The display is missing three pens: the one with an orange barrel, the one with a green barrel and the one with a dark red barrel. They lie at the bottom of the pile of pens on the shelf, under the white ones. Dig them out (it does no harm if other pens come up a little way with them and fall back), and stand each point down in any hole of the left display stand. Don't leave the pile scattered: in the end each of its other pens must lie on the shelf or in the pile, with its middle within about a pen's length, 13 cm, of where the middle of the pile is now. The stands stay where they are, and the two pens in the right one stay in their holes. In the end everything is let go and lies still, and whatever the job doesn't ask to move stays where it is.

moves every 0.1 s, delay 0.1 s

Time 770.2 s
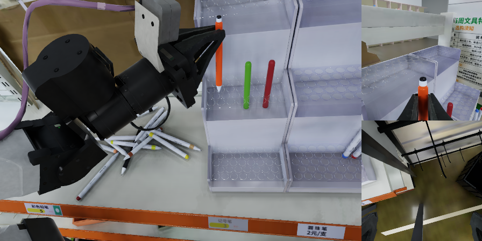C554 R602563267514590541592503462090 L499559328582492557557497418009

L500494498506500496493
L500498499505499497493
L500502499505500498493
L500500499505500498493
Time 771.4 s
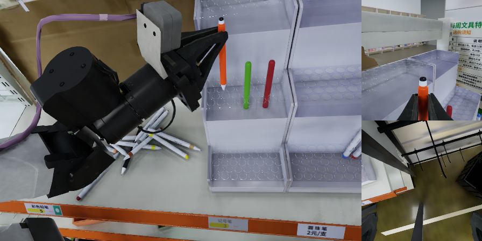C554 R602563267514590541592503462090 L499559328582486556557499418009

hold
hold
hold
hold
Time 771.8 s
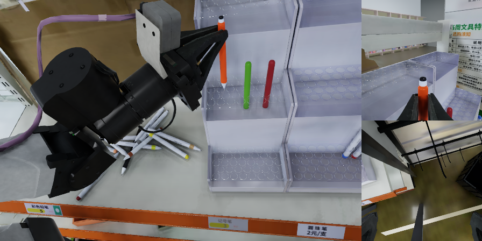C554 R602563267514590541592503462090 L499558328581485556557499418009

hold
L500503499
L501505499
L501508499
L502507499
L501508499
L500507500
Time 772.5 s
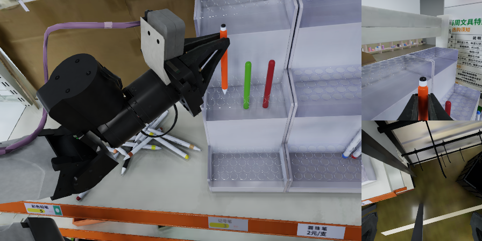C554 R602563267514590541592503462090 L500561327582487556556499417009

L499508500
L499508501
L499510500
L499513500
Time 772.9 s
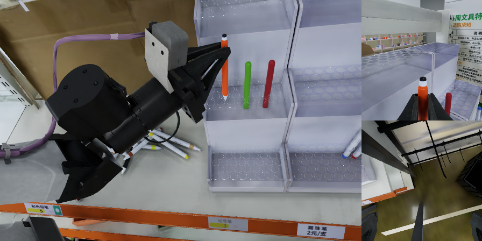C554 R602563267514590541592503462090 L500566327582487556557499418009

L499515500
L499513500
L499508499
L499503499502500498493
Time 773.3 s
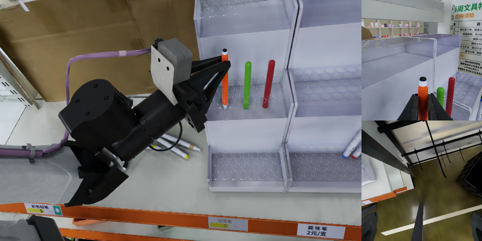C554 R602563267514590541592503462090 L500572328581488557557499418009

L499502499502500498493
L499504500
L500505500
L500505500
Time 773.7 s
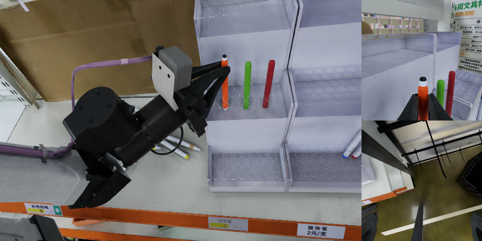C554 R602563267514590541592503462090 L499575327581487557557499418009

L499502500
hold
hold
hold
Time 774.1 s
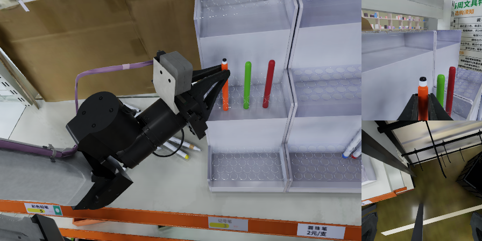C554 R602563267514590541592503462090 L499576327581486557557499418009

hold
hold
hold
hold
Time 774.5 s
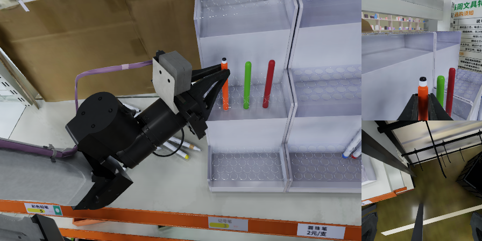C554 R602563267514590541592503462090 L499576327581486557557499418009

L501501500500500500521
L501501499500500500521
L500500500500500500516
hold
hold
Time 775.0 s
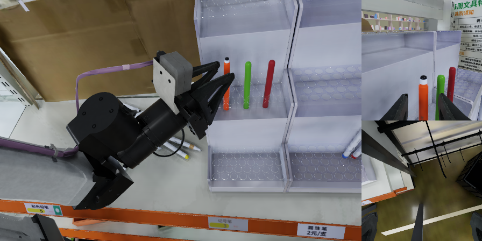C554 R602563267514590541592503462090 L499576327581486557557500418028

hold
L492497494498500503500
L485495489496500505500
L476493485492498508500
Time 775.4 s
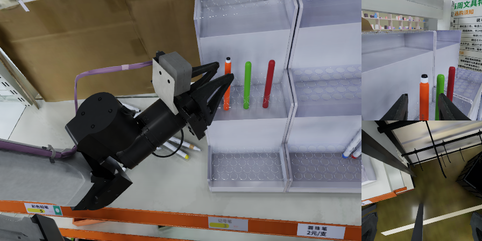C554 R602563267514590541592503462090 L498575326581486557557500418028

L473498485487497511500
L476512492479492512500
L480526500472488512500
L485532508468484511500
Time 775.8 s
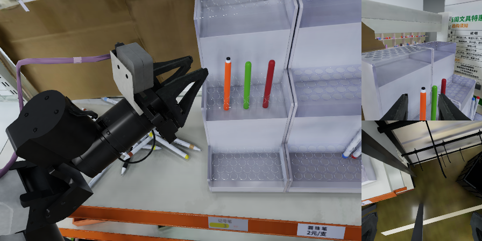C554 R602563267514590541592503462090 L489566320580489559559497420028

L485527511468482508500
L482518512470479504500
L480513512471478502500
L478510511472478501500
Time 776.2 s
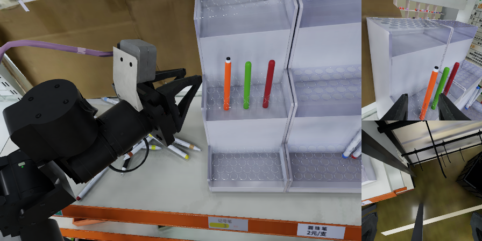C554 R602563267514590541592503462090 L487571322571512570571481432028

L477509510473477501500
L477510508473477500500
L477511507474478500500
L477514507474478501500
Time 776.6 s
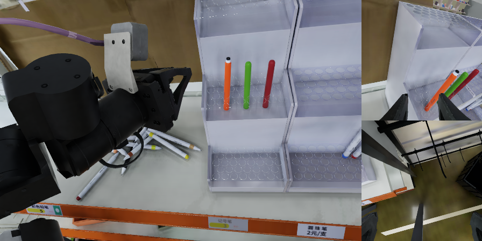C554 R602563267514590541592503462090 L482571324557529577581466453028

L476514506474478501500
L476515505474477500500
L475516504474477500500
L474519505475477500500
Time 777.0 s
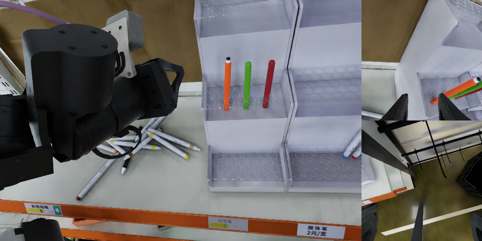C554 R602563267514590541592503462090 L479573326545545577587458473028

L473520505475477500500
L474525504475477500500
L476529503475478500500
L478532501475479500500
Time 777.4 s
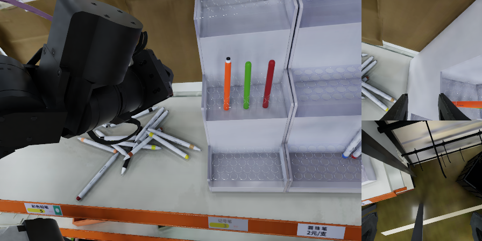C554 R602563267514590541592503462090 L473579329528564571589455505028

L479533501475479499500
L480531500475479498500
L482530500476479498500
L483530500476480498500
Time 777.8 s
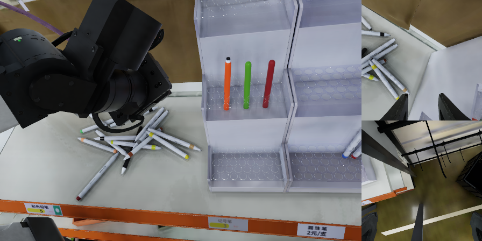C554 R602563267514590541592503462090 L468590331515580559585460533028

L483530499476480498500
L483529499476480499510
L483528498475480499510
L484528498475480499506
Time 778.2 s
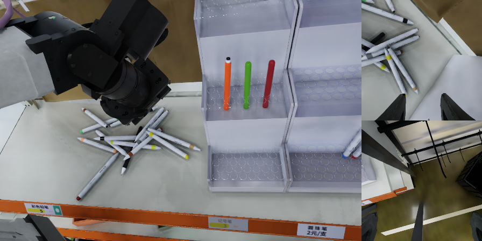C554 R602563267514590541592503462090 L464599334506591542576469557035

L483529497475479499500
L485531494476480499500
L488529492477482500500
L491522491481486500500
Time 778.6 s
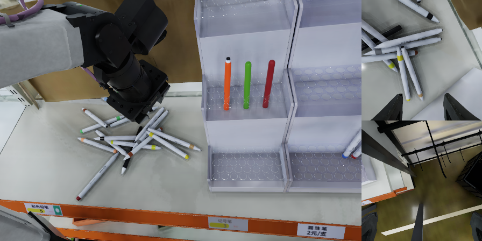C554 R602563267514590541592503462090 L461610336502597522563481575038

L493517490485488500500
L494514490487490500500
L494513490488491501500
L494512491489492502500
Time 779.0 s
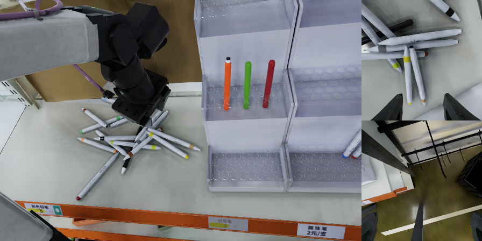C554 R602563267514590541592503462090 L461616336503599511556489582038

L494509491491492502500
L494507492492493502500
L494507493492493502500
L494508493491493502500
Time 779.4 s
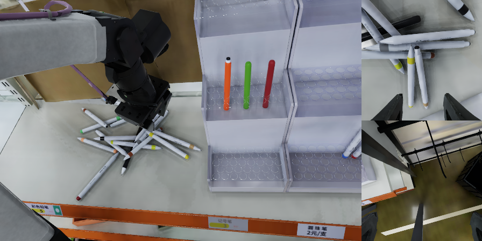C554 R602563267514590541592503462090 L461619335503600506553494585038

L494507494492494502500
L495503494494495502500
L495500494495495502500
L495499495496496503500
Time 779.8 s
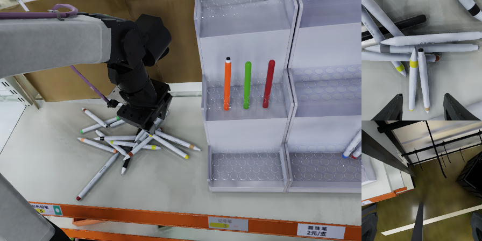C554 R602563267514590541592503462090 L460622335503600502550497586038

L495499495496496503500
L494499495496496503500
L494499495496497503500
L494499494495497503500
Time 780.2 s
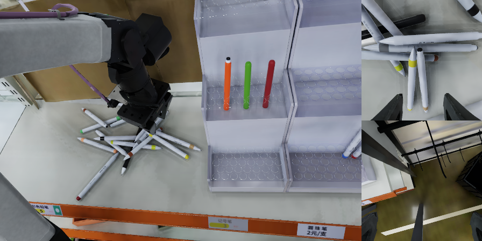C554 R602563267514590541592503462090 L461622335503600502549497587038

L494500493496498503500
L495500494497499502500
L496500495
L497500497
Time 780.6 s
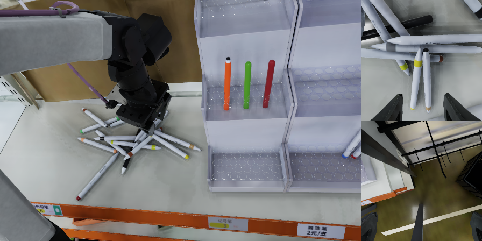C554 R602563267514590541592503462090 L460621334502600499547500588038

L498500499
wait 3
L503502498500500499500
L507504496499500498500
L512507493498500496500
L518510491497500494500
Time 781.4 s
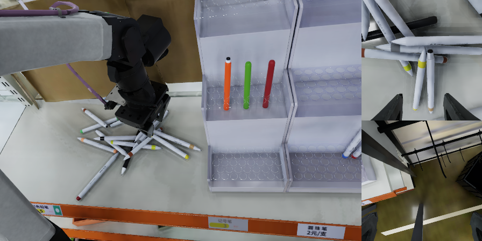C554 R602563267514590541592503462090 L459622333501600498547502588038

L518516492498500494500
L518520494498500494500
L514523497499500496500
L511522500500500496500
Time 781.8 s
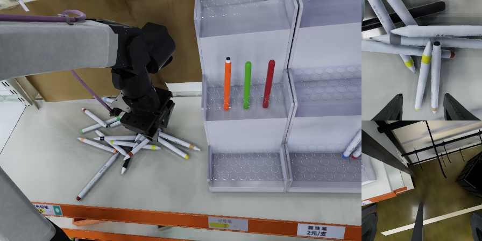C554 R602563267514590541592503462090 L461625331503600495547503588038

L510518501501500497500
L509515502501500497500
L509513502501501497500
L508513501
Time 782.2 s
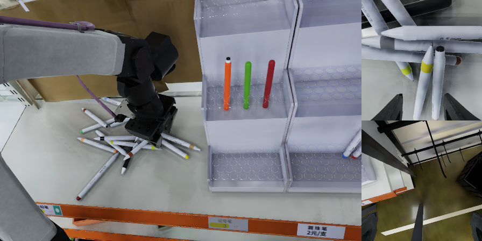C554 R602563267514590541592503462090 L462630331504600495546502589038

L507513500
L507513500
L507512499
L507509499
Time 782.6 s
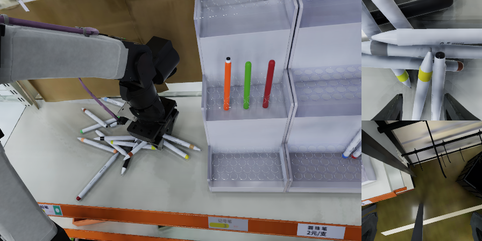C554 R602563267514590541592503462090 L462633331504600496546502589038

L507507499
L507505500
L507505499
L506505498
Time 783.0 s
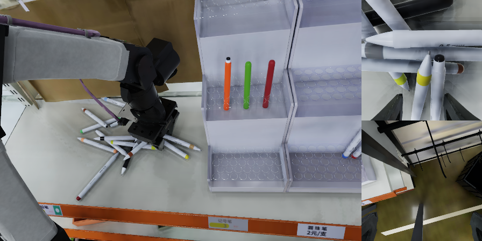C554 R602563267514590541592503462090 L462634331505600496546501589038

L506505498
L505504498
L504502499
L502501500
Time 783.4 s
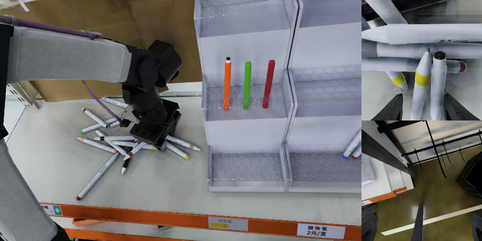C554 R602563267514590541592503462090 L464635331506600496547501588038

hold
hold
hold
hold
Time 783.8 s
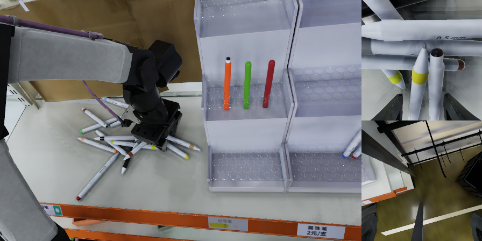C554 R602563267514590541592503462090 L464635331507600496547501588038

L499500499500500500475
L499500500500500500475
L500500500500500500487
hold
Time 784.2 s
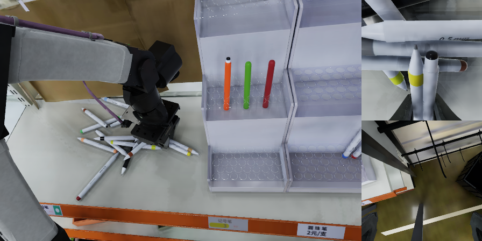C554 R602563267514590541592503462090 L464635331507600496547501588018

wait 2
L500495501500500500506
L500491501
L494489502
L487486504
L484487506
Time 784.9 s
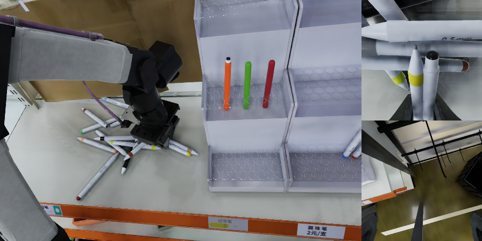C554 R602563267514590541592503462090 L464635330506600495547502588018

L482487507
L484489507
L487490505
L488490504
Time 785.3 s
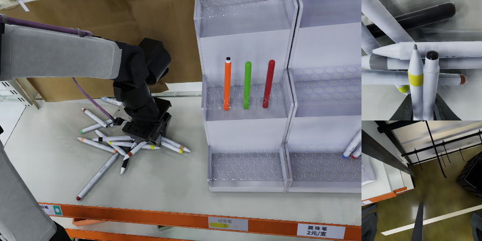C554 R602563267514590541592503462090 L459634332507600494546502589018

L490491502
L491493501
L491496501
L491498501
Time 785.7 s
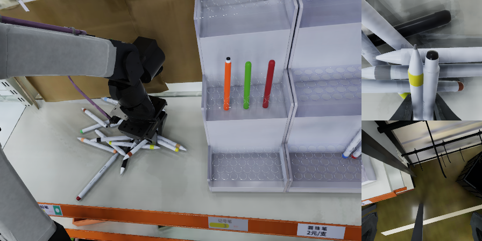C554 R602563267514590541592503462090 L457634333507600494547502588018

L492498501
L494498500
L494498500
L495498500
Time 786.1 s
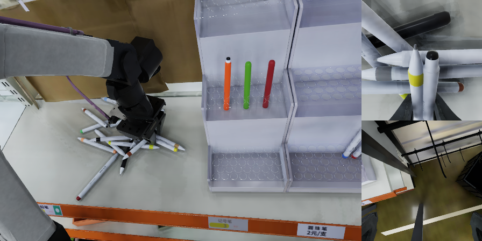C554 R602563267514590541592503462090 L457634333508600494547501588018

L494498500
L494498500
L495498500
L497498500
L499498500
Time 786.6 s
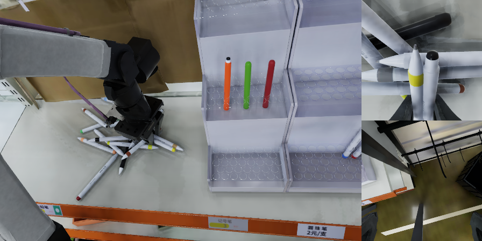C554 R602563267514590541592503462090 L455633333508600495547501588018

L499498500
L499498501
L500498501
L500498501
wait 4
